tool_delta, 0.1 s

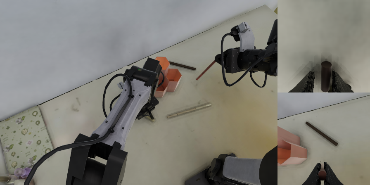R 260 532 362, -45 72 53, 89 29 35, 6. L 9 687 230, 0 100 -2, 81 2 59, 23. Camera 700, 0 91 41, 100 0 0

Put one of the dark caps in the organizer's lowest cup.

R500500500500500500494 L500500498500500500477
